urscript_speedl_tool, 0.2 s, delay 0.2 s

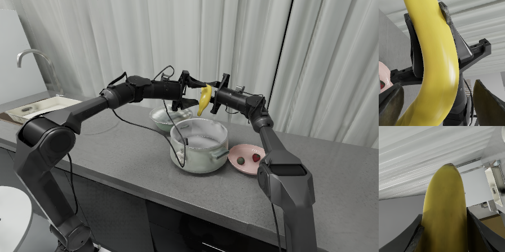R 65 224 695, -71 -7 70, -29 94 -19, 34. L 32 214 612, 91 20 36, 29 -93 -21, 68. Camera 517, 0 49 87, 100 0 0

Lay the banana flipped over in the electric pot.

speedl(in_tool([0.000, 0.000, 0.000, 0.00, 0.00, 0.00]), a=5) # right
rq_move(185) # right
speedl(in_tool([-0.001, 0.003, 0.064, 0.00, 0.00, 0.00]), a=5) # left
rq_move(84) # left
